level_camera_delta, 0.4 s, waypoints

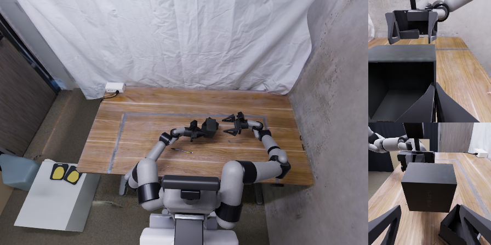R 232 1004 607, -99 13 0, 0 0 100, 73. L 119 1030 565, 99 14 -6, -6 -1 -100, 2. Camera 1196, -1 85 53, 100 1 0

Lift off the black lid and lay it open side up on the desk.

R497452523503491469479 L450514521504500536498
